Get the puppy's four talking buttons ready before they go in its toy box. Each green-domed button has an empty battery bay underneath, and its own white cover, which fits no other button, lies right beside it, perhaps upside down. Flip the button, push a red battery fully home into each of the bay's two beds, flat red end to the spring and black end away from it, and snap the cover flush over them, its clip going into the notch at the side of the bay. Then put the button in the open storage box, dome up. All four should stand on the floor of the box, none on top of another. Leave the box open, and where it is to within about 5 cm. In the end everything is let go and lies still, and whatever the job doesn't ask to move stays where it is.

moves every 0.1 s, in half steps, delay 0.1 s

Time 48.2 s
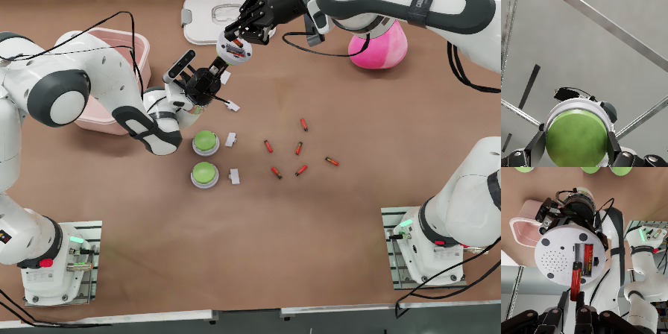C567 R487677399419559496506501400009e628626324 L488692402550413503458473413067e400658359

R502500496
hold
hold
hold
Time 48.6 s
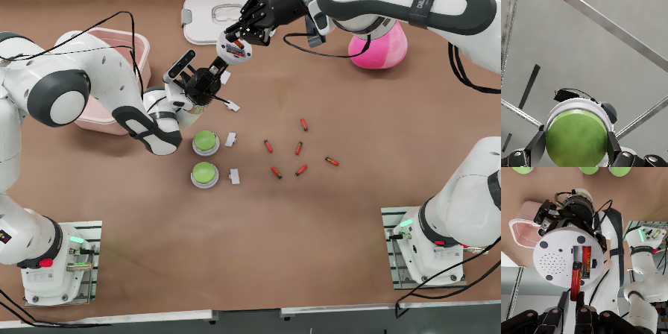C567 R487677399419559496506501400009e629626323 L488692402550413503458473413067e400658359

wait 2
R498504500504496498491
R498506500506494500491
R498510500510492500491
R498512502512490501491
R496516502510492500491
R494516504506494500491
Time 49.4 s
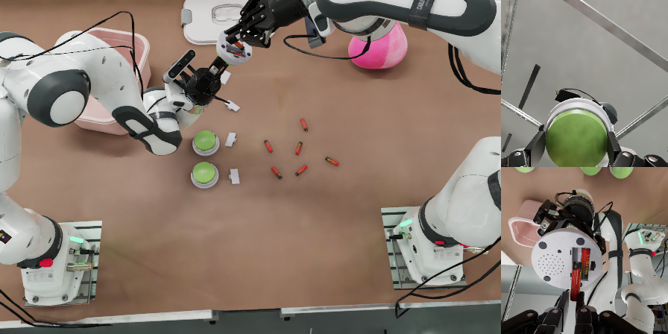C567 R487678398419559495509503400009e629626323 L488692402550413503458473413067e400658359

R492518504504496502491
R492516506
R490514506
R490510508
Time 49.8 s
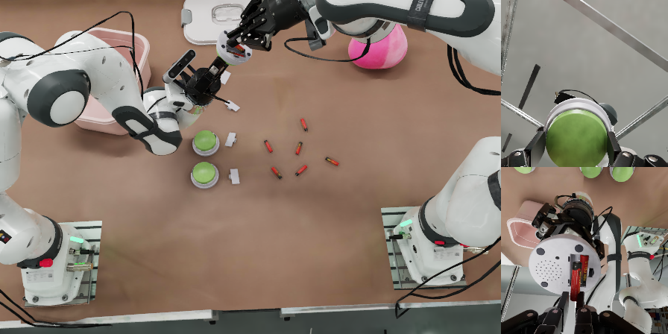C567 R488680397420559494510504401009e629626323 L488692402550413503458473413067e400658359

R490506510
R488504509
R488502509
R490504510
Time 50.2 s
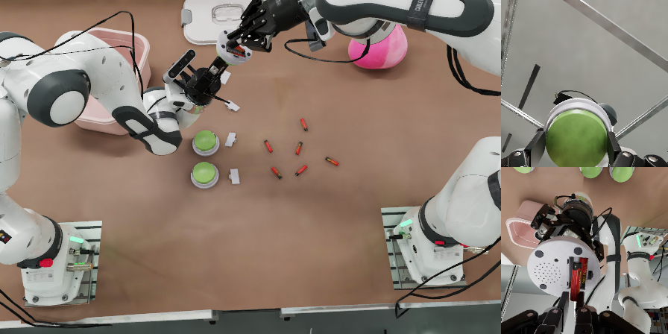C567 R488680397419559494510505401009e629626323 L488692402550413503458473413067e400658359

R490504508
R492502506
R494498504
R496496502
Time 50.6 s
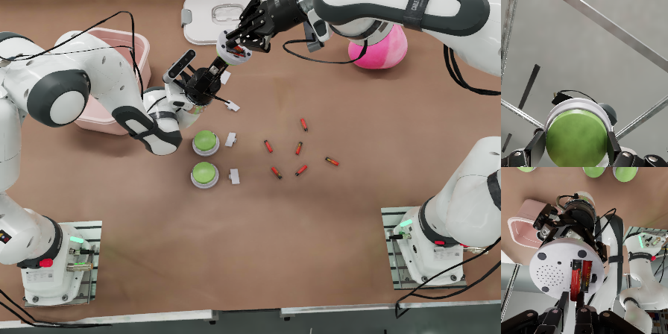C567 R487681398419559495511506401009e628626324 L488692402550413503458473413067e400658359

R496494502
R496492502
R496494502
R498496502
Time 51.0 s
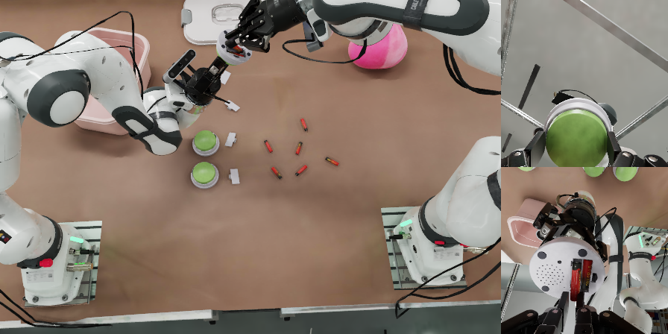C567 R486681398419558495511506401009e628626324 L488692402550413503458473413067e400658359

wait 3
R502502502
R504502500
R508506502
R512508503
R512508503
R512508501
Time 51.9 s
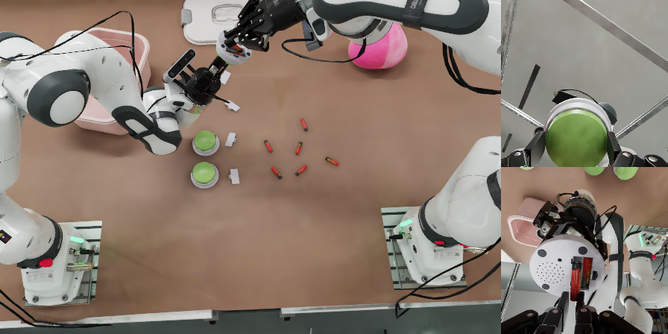C567 R486681398419558495510506401009e628626324 L488692402550413503458473413067e400658359

R512508501502498498527
R512508501502498498527
R512508501502498498527
R510508498500498498516
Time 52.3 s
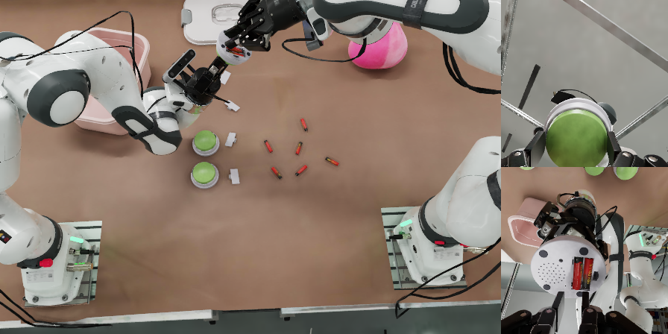C567 R486681399419558495510506401026e628626324 L488692402550413503458473413067e400658359

R510502494500498498505
R512498493
R512494493
R514490493
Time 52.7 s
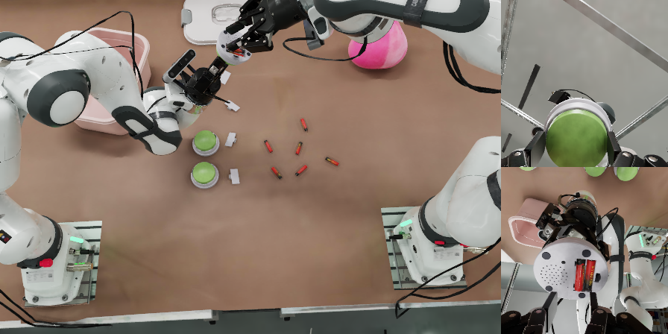C567 R487681399419558495511506401036e628626325 L488692402550413503458473413067e400658359

R515492481498502498500
R514494469494504498500
R514498459490506498500
R514500449488508497500
R514504455492508498500
R514504465494506498500
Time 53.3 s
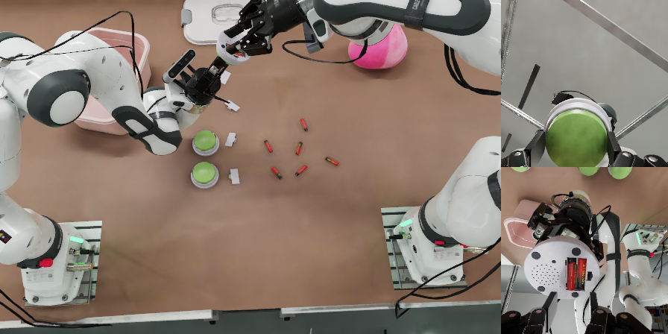C567 R487681396419558493510502400036e628626324 L488692402550413503458473413067e400658359

R511508477498506500500
R507512484498506500500
R503514486500506500500
R499512486
